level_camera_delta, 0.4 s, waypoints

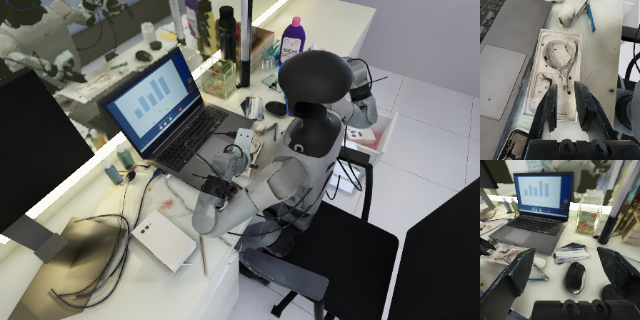R 174 535 764, -94 29 15, 17 5 98, 82. L 21 669 519, 23 70 67, 96 -4 -28, 19. Camera 724, 0 80 60, 100 0 0

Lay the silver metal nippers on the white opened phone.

R500500500 L509509513496503504501
